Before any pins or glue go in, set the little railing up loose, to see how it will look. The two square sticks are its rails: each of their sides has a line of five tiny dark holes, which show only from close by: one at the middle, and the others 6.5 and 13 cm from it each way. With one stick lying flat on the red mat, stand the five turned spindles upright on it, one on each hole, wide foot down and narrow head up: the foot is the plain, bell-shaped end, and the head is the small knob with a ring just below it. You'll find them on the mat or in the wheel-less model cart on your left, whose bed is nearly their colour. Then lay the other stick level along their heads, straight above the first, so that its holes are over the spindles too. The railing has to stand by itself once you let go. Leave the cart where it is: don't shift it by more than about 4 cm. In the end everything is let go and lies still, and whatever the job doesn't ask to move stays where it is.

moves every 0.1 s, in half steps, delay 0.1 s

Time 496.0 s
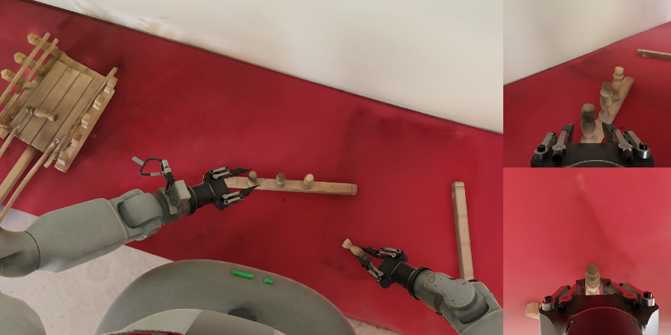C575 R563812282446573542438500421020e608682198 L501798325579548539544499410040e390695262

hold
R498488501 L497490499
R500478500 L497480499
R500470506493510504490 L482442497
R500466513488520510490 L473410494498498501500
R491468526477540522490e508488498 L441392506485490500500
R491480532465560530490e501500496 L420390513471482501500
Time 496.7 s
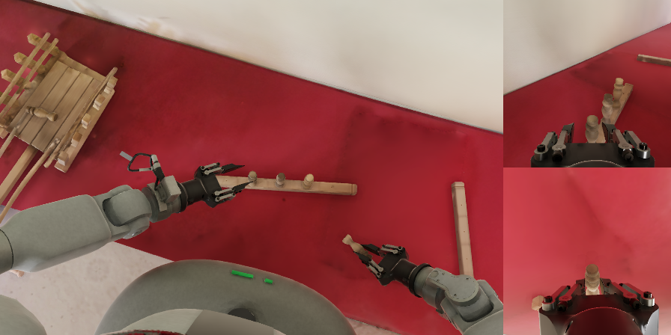C575 R562805285448573544426486434020e610679196 L494784325577551539548495412040e378685261

R487482538461568535490 L392422530458468505500
R482480543460574540490 L386454536448458508500e442426483
R481478546461574544490 L378480538447452510500e459444482
R479478546462574546490 L372488547447446510500
R483480547464576545490 L371494549451442511500
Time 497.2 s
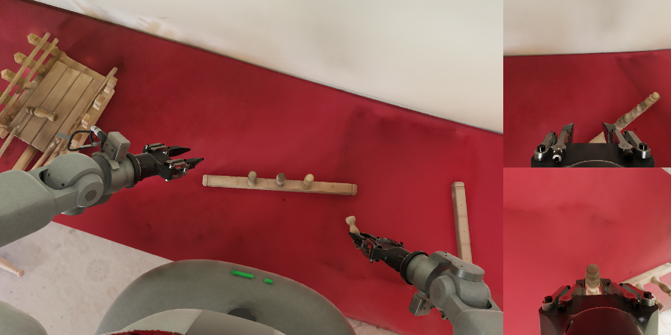C575 R559802293452573549416446498020e607682194 L465774333559572537576467443040e364668259

R481478548464576545490 L369494552456440514500
R481476546464574547490 L368498548459436515500
R482474550467574548490 L365496551463434516500
R481478548469574549490 L364496553467432517500
R482478550469574549490 L362496554472430519500
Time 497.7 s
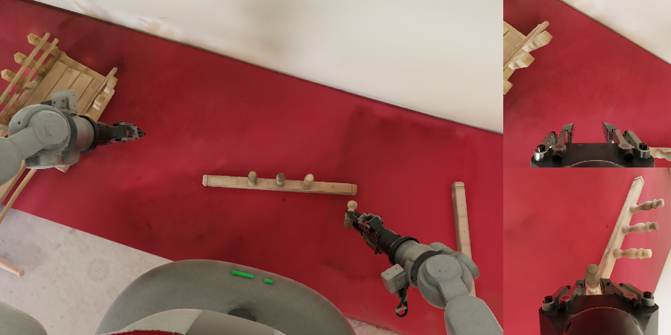C575 R555797304458572556476432570020e597691189 L427774346525593528594470518040e362663261

R483478547468574552490 L366498553477428520500
R484474549471576553490e433548486 L368498552481426521500
R483478547473574555490e424550486 L366498553488424523500
R481476548474576556490 L365498551491424524500
R487478546473574555490 L375506543495428523500e550554532
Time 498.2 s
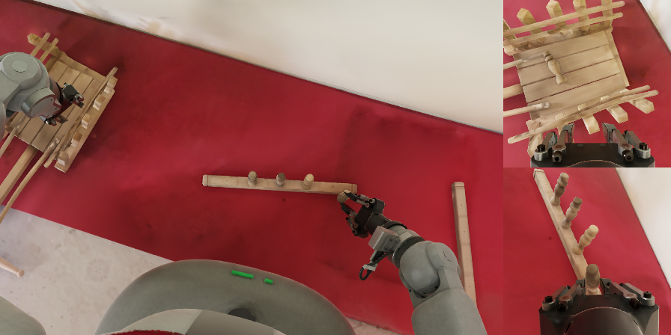C575 R552794314464571561550459576020e584701186 L396774357492598519568492573040e367669266

R483478545476570556490 L384512543499430523500e558552538
R487490533484554543490 L420544525499450517500
R493502523489538531490 L446570515501470510500
R499516509493520517490 L470566499499484504500
R501518504499508504490 L484542495498494501500
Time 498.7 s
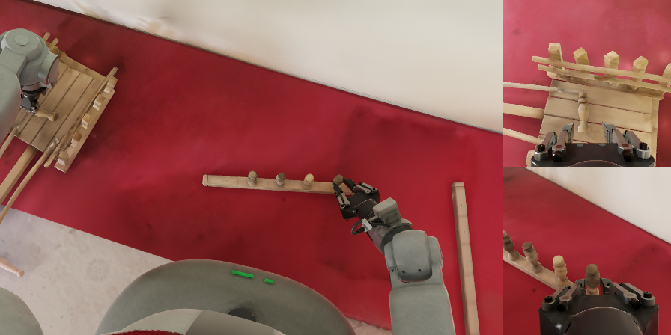C575 R549792322468569565589498546020e569709187 L375783365471595510531499595040e380680274

R505512503 L492514500
R503504501 L497504497
hold
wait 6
R500508500 L494516502
R498514501499500503490 L486532502500502500500
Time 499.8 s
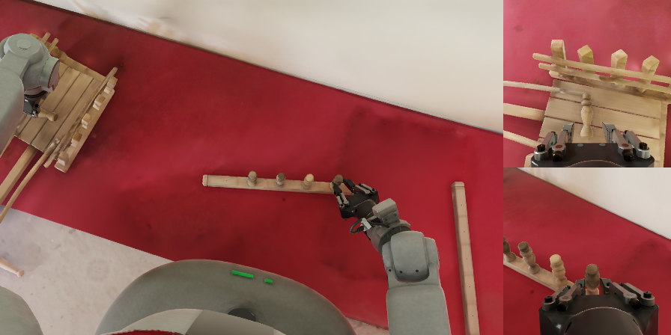C575 R549794322469568566590499544020e567710188 L373787365471595510529499596040e382682275

R496516501 L482546502
R494514502 L479550500499500503500
R494514502 L482544502
R494512500 L485536500
R496508499 L487524500
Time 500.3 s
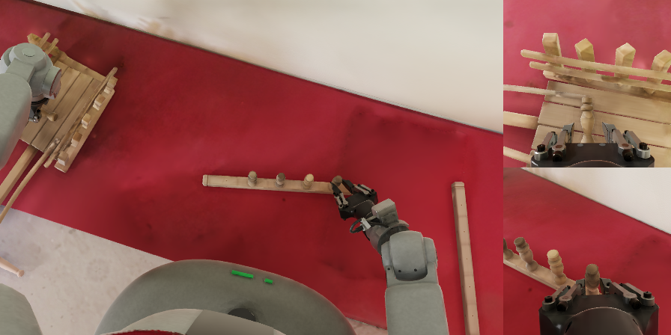C575 R549797322468568566590500544020e566710190 L370798366471595510531500595040e388684278

R496504499 L491516499
L496508501
hold
hold
hold
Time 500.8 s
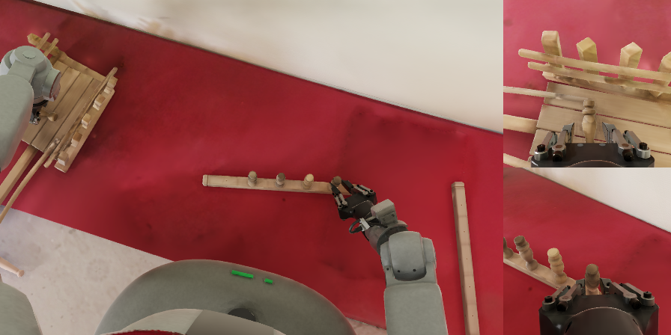C575 R549798322468569566590500544020e566711190 L368801366470595509530500595040e390685280

hold
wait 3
R500500500498498501527 L500500500500502500460
R500500500498498501527 L500500500500502500460
R502500499500500500523 L497500499500500500472
R503504497500500500507 L497500499500500500481
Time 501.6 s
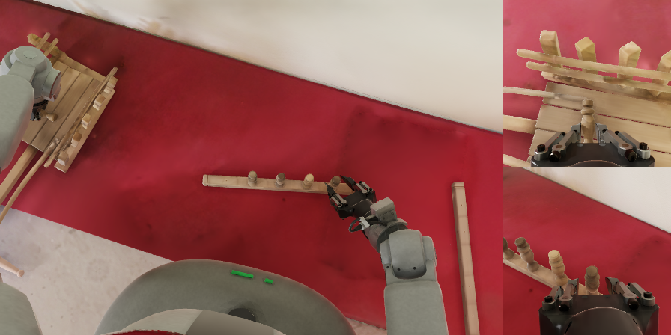C575 R548797323468568565590500544045e566711191 L369801366470595510531500595019e390685280

R501504497 L498500501500500500481
L498498501500500500481
hold
R503488497 L498490501
R505476494 L500480500
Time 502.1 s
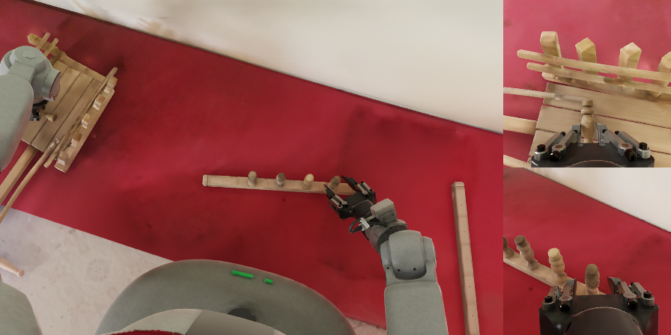C575 R548797322467569565590500545046e567710189 L368800366470595509531500595019e388684279

R514446485501498496500 L504442499
R525422473502494493500 L510408499
R550432465507478475500 L541390498
R571458459508462458500 L574390487
R583488451506446446500 L607428475
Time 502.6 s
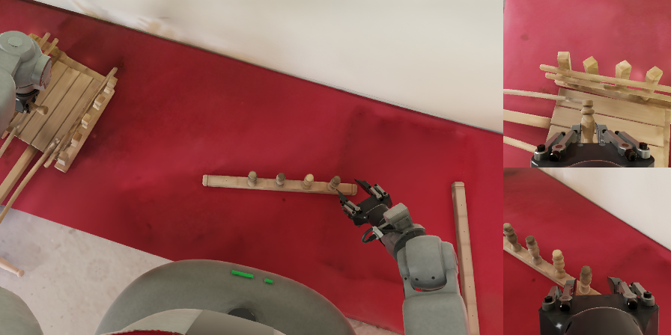C575 R558785315470573562581485557046e578703182 L374779362470595508529501596019e380680274

R588504447506438439500 L622458468
R594510445505434437500 L631486457
R591512442502430439500 L631498457501502497490
R591512444500428441500 L629504455
R591512444500426446500 L629506455
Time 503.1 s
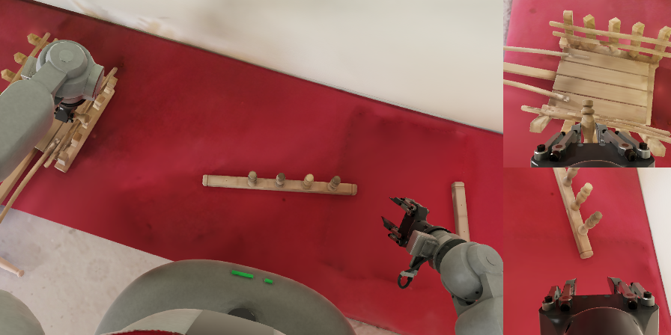C575 R578786303478583551523453585046e599688181 L400774354470595510529500596019e380682271

R593514443496426449500 L627530456499500498490
R595514443495426449500 L629552455
R593512443494424454500 L618578455
R593514441491422457500 L606596458e575548504
R595514443489420457500 L570604470e569540499
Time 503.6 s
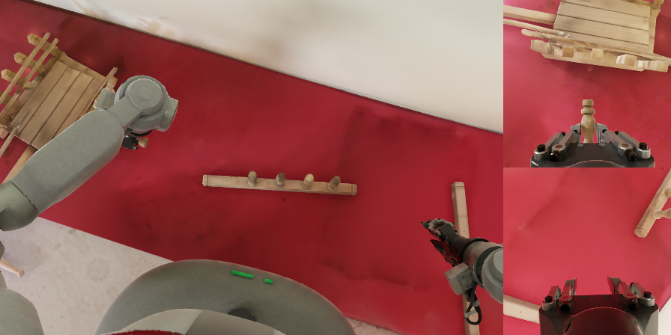C575 R600789289487592537442463573046e612672185 L432786343471595510530499595019e393693271

R593514443487420460500 L540604479
R587512443485422467500 L507594489
R583512444484424469500 L499586490
R565520459486444477500 L492554494
R543530470487462485500 L494528495
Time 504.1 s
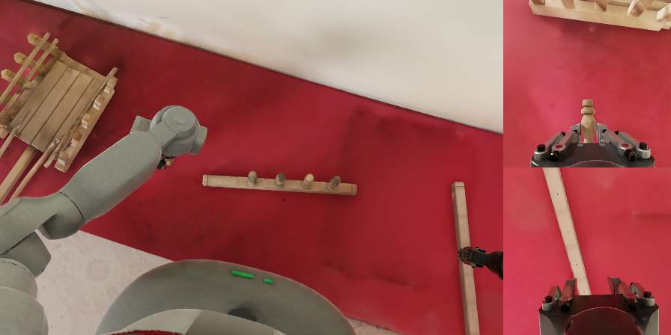C575 R623792277498598522401495515046e618663189 L440809340471595510530499595019e407701270

R517530486494480494500e505500528 L500510500
R499528498497494499500e501502525 L503504501
R496520495 L503500501
R497510497
hold
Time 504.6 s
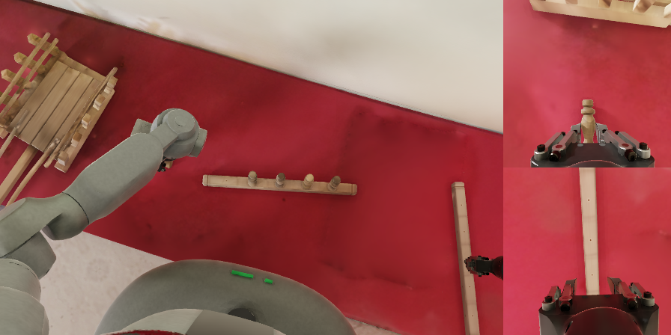C575 R627797274501599517400500502046e619663194 L439812339470595509530500596019e409701270

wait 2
L503500501499498498523
L503500501499498498523
L501500502500500500519
L500500500500500500505
hold
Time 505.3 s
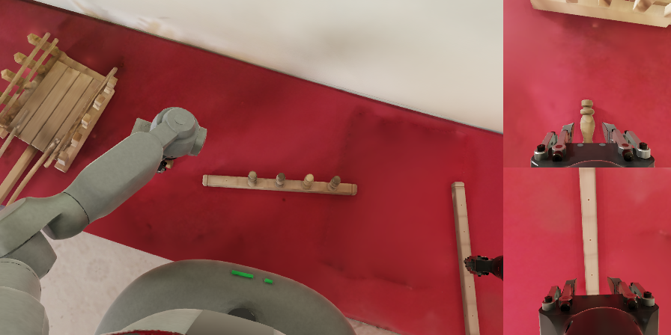C575 R627797274501599517400500502046e619663194 L440812339471595509529500596041e408701270

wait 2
L499494498
L499486498
L500482500496500489500
L500482500493500477500
L493488504490498461500
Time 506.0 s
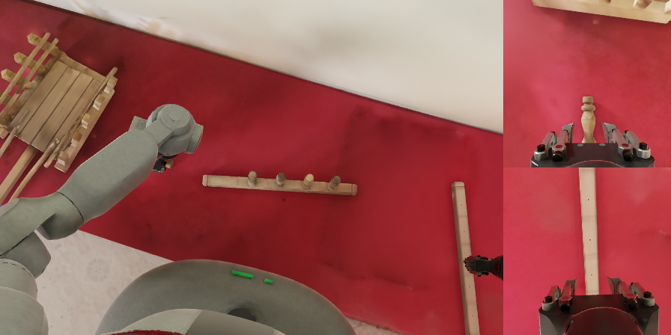C575 R627797274501599517400500502046e619663194 L441809339477597506529501596041e406700269

L499496503485500446500
L489498504484498442500
L484500503481496441500
L483504499482498449500
L478506503484496457500
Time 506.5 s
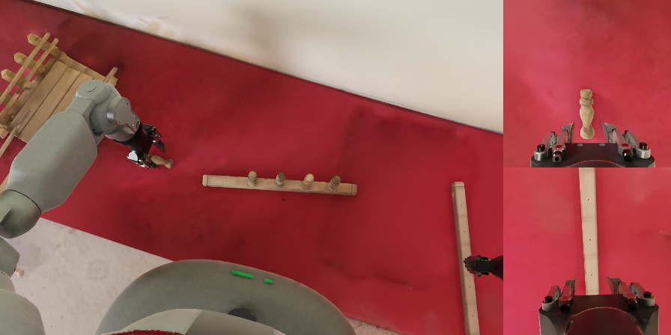C575 R627797274501599517400500502046e619663194 L443808339528596492531499595041e397697267

L485514500489496472500e538510520
L487526498494496487500e540514515
L505520496496498493500
L496514501
L496506501
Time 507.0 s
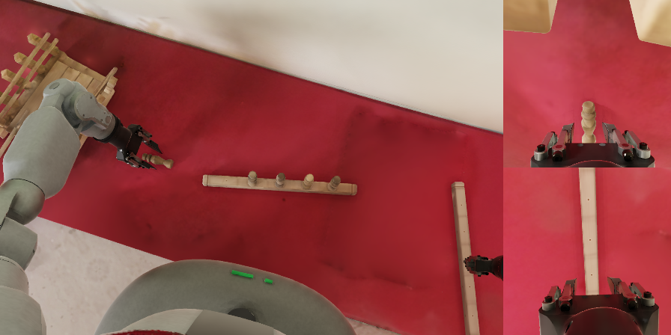C575 R627797274501599517400500502046e619663194 L441811339545588486530500595041e403698272

L499504496
hold
hold
L499502498501500502460
L499502498501500502460
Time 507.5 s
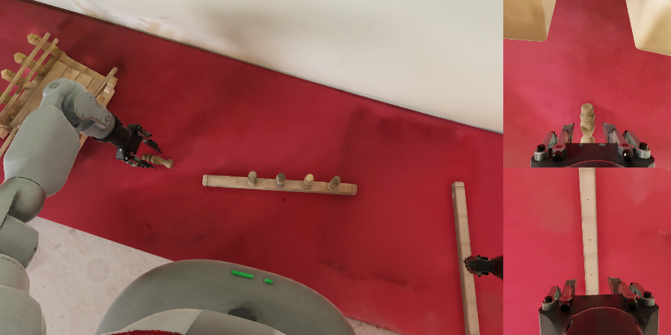C575 R627797274501599517400500502046e619663194 L441812339545588486530500596029e403698273

L500500500500500500472
L500500500500500500481
L500500500500500500481
L500500500500500500481
L500488500
L500476500
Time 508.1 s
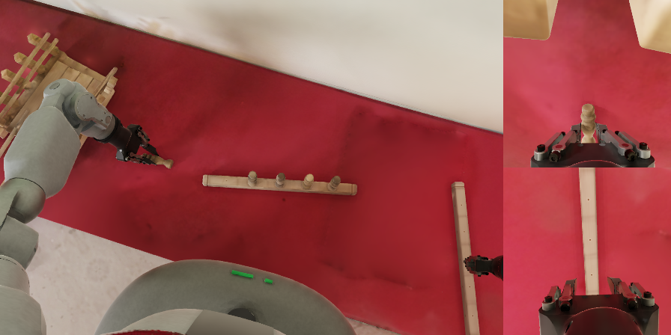C575 R627797274501599517400500502046e619663194 L441811338545588486530500595020e401698271

L504448501506504498490
L511428501511508496490
L530442497530528488490e464506440
L548462493545546482490e470508438
L561478481557556480490
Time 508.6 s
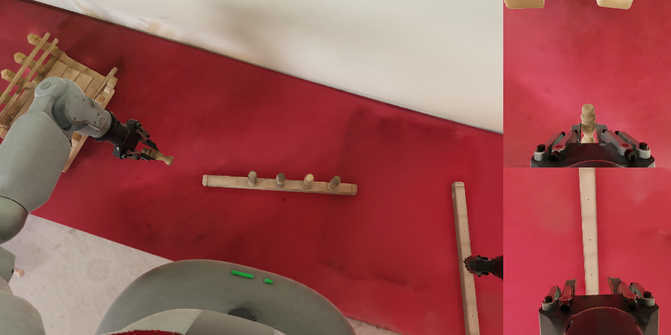C575 R627797274501599517400500502046e619663194 L446800337550587494546480586020e392696262

L559482481566560483490
L561484474569560487490
L560484471570562490490e429444493
L566484464574562496490e449456491
L568484464577560499490
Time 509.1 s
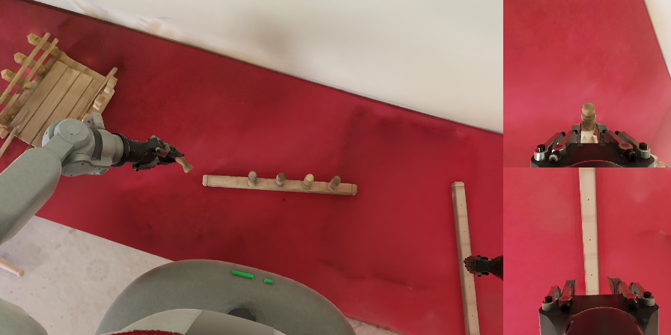C575 R627797274501599517400500502046e619663194 L458796336560578517572438531020e380690254

L570486461574556502490
L562484472575550506490
L561484473577546511490
L562486472578544513490
L562486472576540516490
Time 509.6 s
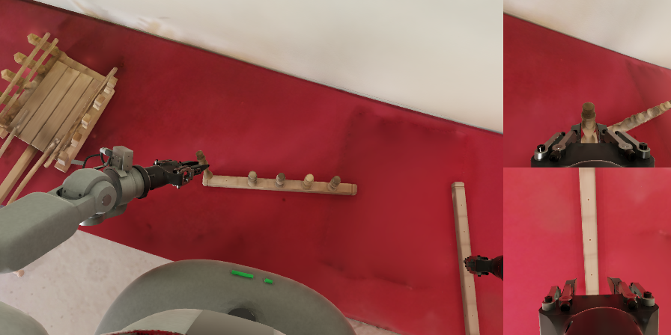C575 R627797274501599517400500502046e619663194 L476791331569560541571458443020e376688250

L559490473575534518490
L543500478557524516490
L529514485538516513490
L508520498519506509490
L501518502e515516489
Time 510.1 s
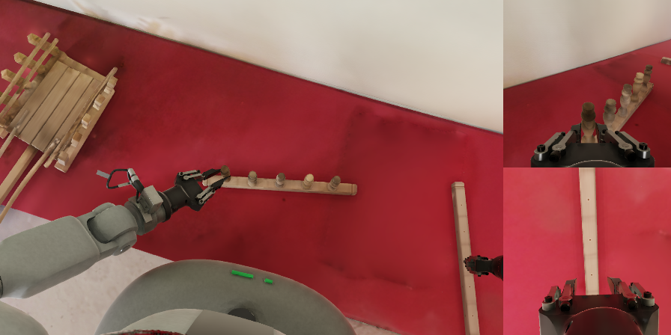C575 R627797274501599517400500502046e619663194 L485791326571548551559498419020e379691249

L496512501e510510491
L496506501
hold
hold
hold
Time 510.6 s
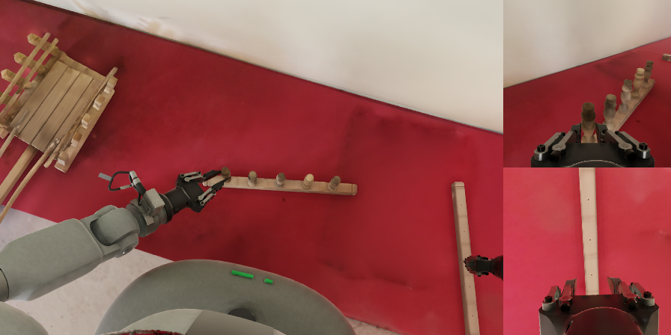C575 R627797274501599517400500502046e618664195 L485793326571547552559499419020e381693247

hold
R501516504 L501506502
R500534506 L501514502502500499490
R498548507 L498518501
R498554507 L497522499502500499490
R500546506 L497518499
R499538504e493516530 L499516498
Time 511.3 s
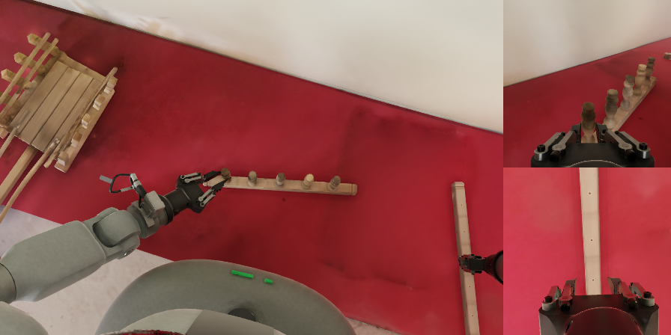C575 R627808276501599517400500502046e616669199 L485797326571546553560500420020e384695247

R501524504e497506524 L498510501
R501518497 L500506500
R499510498
hold
hold
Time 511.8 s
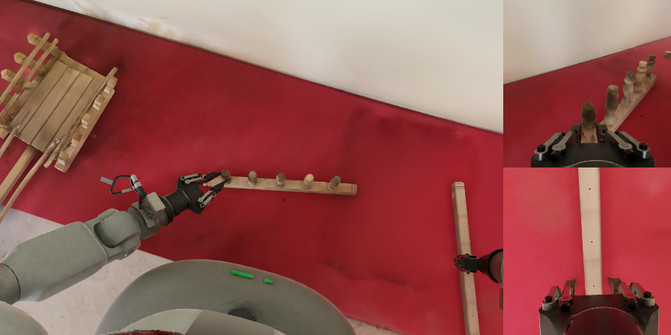C575 R627812277501599517400500502046e615672202 L485798327571546553560500420020e385696247

hold
hold
R500500500500498500460 L501502497500500500529
R500500500500498500460 L501502497500500500529
R502500499500500500466 L499500498500500500524
R502500499500500500480 L499498503500500500507
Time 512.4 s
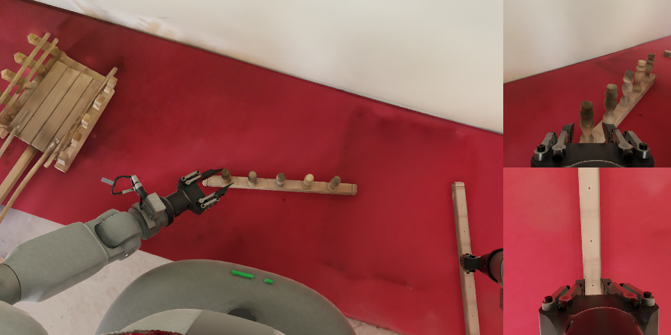C575 R627812277500599517400500501022e615671202 L485798326571546553559500419046e384696247

R502500499500500500480
R502500499500500500480
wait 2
R500488500 L497488499
R500476500 L494476495
R487446506501496502490 L477444493
R475422514503494503490 L463416489
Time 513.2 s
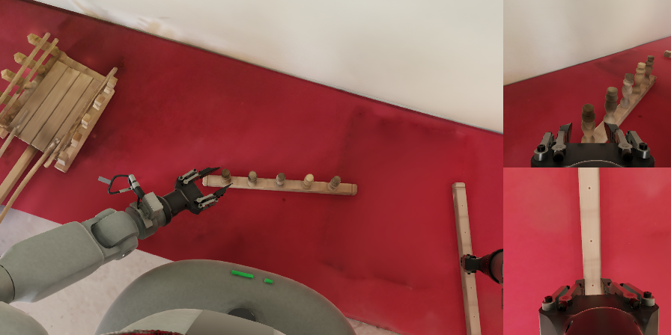C575 R626807276500599516400500500022e616669201 L483793325571547553559500420047e379691247

R439430532507480510490 L442408508
R406452540509468514490 L432412524
R380468544507460517490 L415424542
R367472544508454518490e504492532 L408434548e453430504
R363472550509450516490e501496542 L402440550e459434504
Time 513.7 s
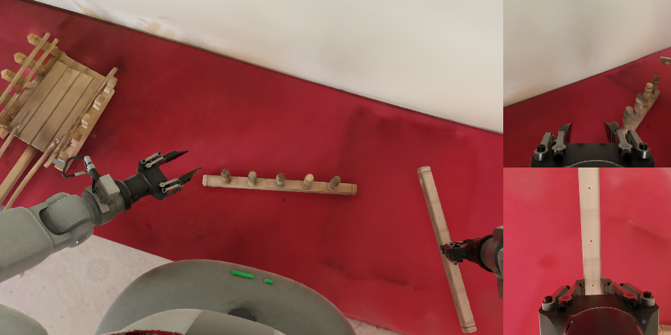C575 R603795286483596521405489472022e619664202 L462773332572546552559500419047e364673249

R363474543508448512490 L401440552
R359476544507448508490 L410446547
R360474548508448506490 L421456542
R356472548508448504490 L449476524
R357472545507448502490 L471488513
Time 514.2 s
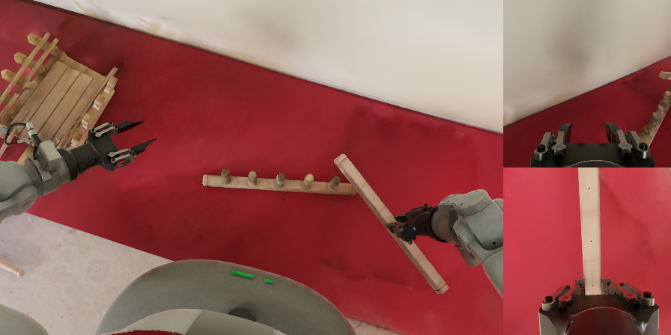C575 R571789298470594515428488431022e616665217 L442760343571546553559501420047e357659251

R358472547506448498490 L490498501
R358472547505448494490 L494500502
R355470546503448491490e456488625
R354472544505448488490e443476639
R363476539503450484490
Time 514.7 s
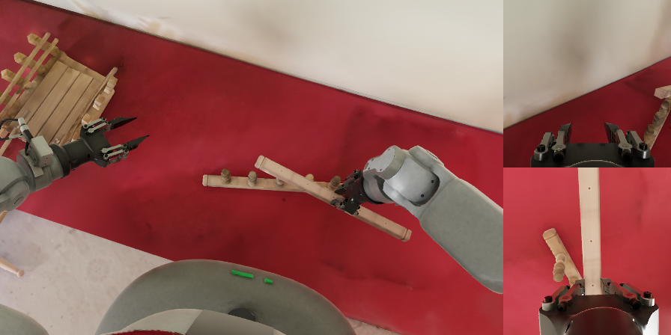C575 R541782310471595507461495408022e608666239 L441760343572546553559500419047e357657252

R372480532501452483490
R402490529502464485490e419468609
R431502522503474489490e429464587
R472518505501486491490
R489520497499494496490
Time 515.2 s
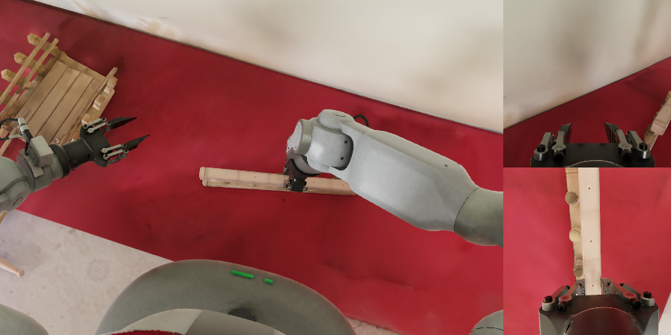C575 R517780318483598502493500400022e591659265 L441760343571546553559500419047e357657252

R497512497e488490514
R497504499e493488511
hold
hold
hold
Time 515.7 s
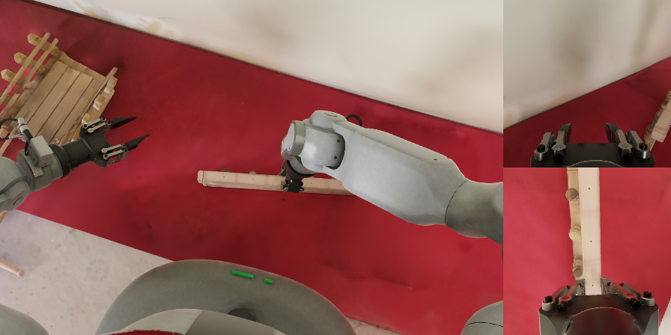C575 R517782317483599501493499400022e588658268 L441760343571546553559500419047e357657252

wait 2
R499502504
R499504511
R502508520
R502512527e476482524
R503516524e474482525
R508516518
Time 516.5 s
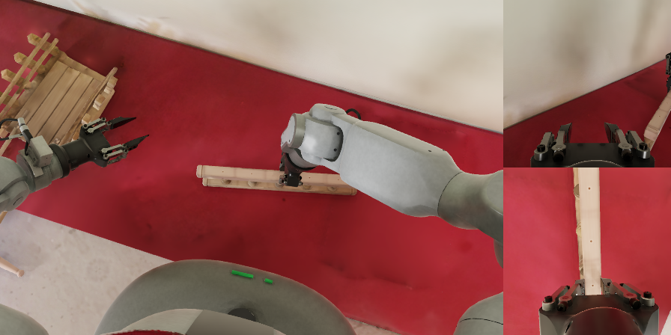C575 R517783321482598500493499400022e586657271 L441760343571546553559500419047e357657252

R504516507
R501516502
R499514496
R501510496
R499508498
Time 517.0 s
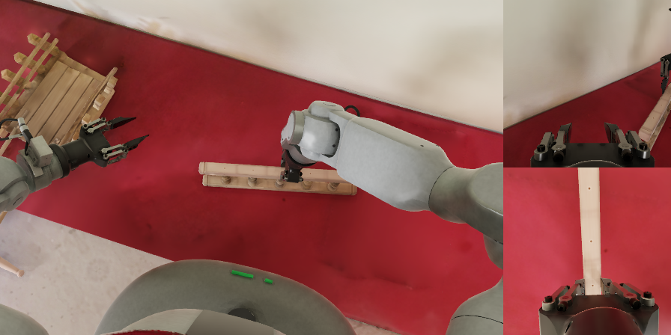C575 R517786324483599501493500400022e583658272 L441760343571546553559500419047e357657252

R499506498
R499504498
R501504497
R501504497
hold
hold
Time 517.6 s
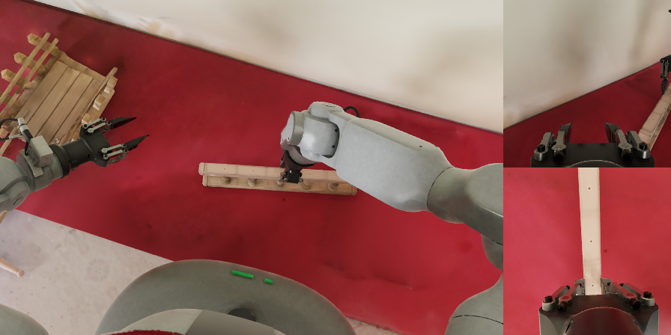C575 R517787323483599501493499400022e582658272 L441760343571546553559500419047e357657252

hold
R500500500500500500535
R500500500500500500535
R500500500500500500530
R500500500500500500512
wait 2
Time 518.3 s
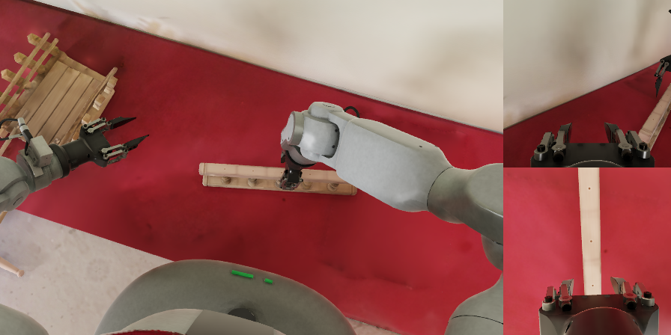C575 R517787323483599501493499400056e583657272 L441760343571546553559500419047e357657252

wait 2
R502488499
R502474499
R515442493
R527418487
R556416470
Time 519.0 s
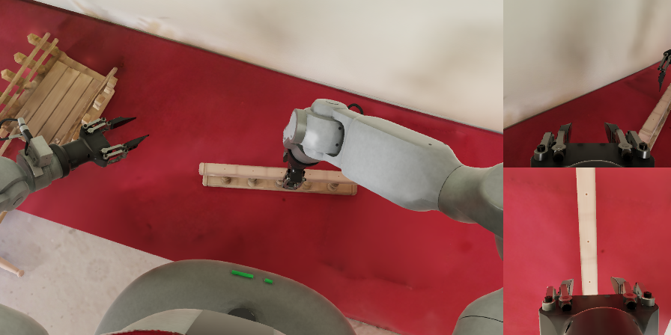C575 R520777322484599501494500400056e589651270 L441760343571546553559500419047e357657252

R575428453e579424456
R586442446e574426449
R584448446
R555468462
R529482478
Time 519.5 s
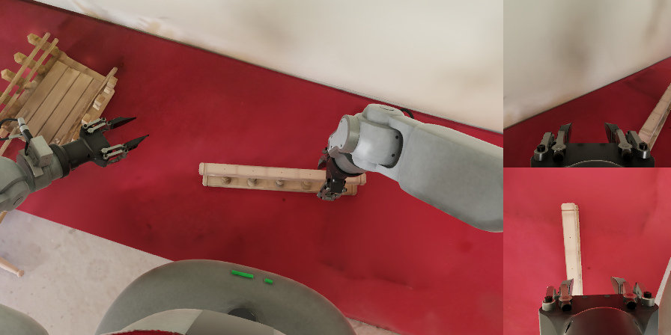C575 R537764313483599501493500400056e603638262 L441760343571546553559500419047e357657252

R509492489
R503496497
hold
hold
hold
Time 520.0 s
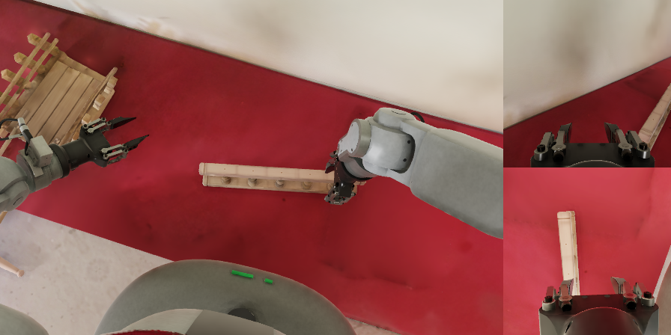C575 R539762311483599501493499400056e606636259 L441760343571546553559500419047e357657252

hold
hold
hold
hold
hold
